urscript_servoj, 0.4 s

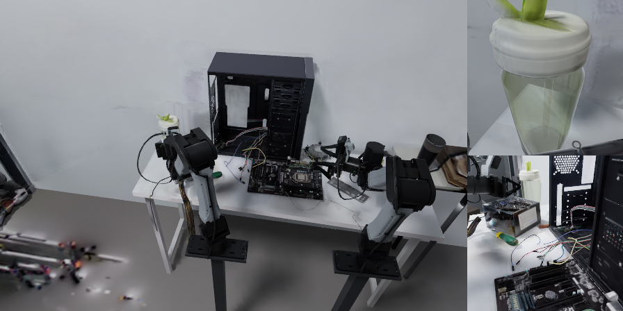R joints 0 83 28 47 -69 -7, 310 -92 204, 36 93 -5, 93 -36 -2, 97. L joints 38 104 38 56 17 2, 400 501 146, 92 35 -16, 36 -93 1, 94. Camera -577 120 979, 74 9 -67, 12 -99 0
servoj([0.0035, 1.4519, 0.4826, 0.8121, -1.1975, -0.1299]) # right
rq_move(3) # right
servoj([0.6630, 1.8164, 0.6588, 0.9846, 0.2897, 0.0370]) # left
rq_move(11) # left

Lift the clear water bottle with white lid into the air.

rq_move(0) # right
servoj([0.6546, 1.8783, 0.7133, 0.9984, 0.2845, 0.0373]) # left
rq_move(8) # left
